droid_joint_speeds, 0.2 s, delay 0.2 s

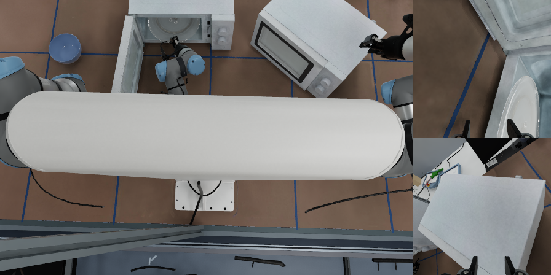R joints 88 -106 126 -56 140 65, 450 -576 381, 46 28 -84, -29 -85 -44, 42. L joints -28 -136 -75 -93 -61 -190, 626 167 50, 64 37 -67, 58 33 74, 56. Camera -167 -12 1445, 24 1 -97, 2 -100 -1

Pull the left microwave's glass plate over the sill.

[0.00, 0.00, 0.00, 0.00, 0.00, 0.00, 0.52, -0.01, -0.02, 0.04, -0.02, -0.01, 0.01, 0.37]
